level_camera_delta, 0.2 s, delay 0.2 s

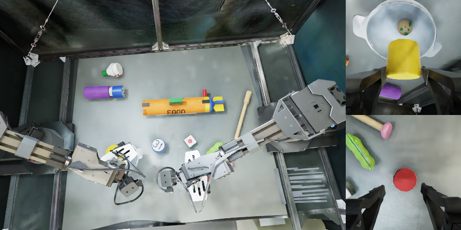R 93 769 29, 22 98 0, 12 -3 -99, 61. L -216 726 107, -24 91 34, -81 1 -59, 52. Camera 835, -1 95 32, 100 1 0

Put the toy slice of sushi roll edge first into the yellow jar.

R501475550487486531501 L500500500500500500484
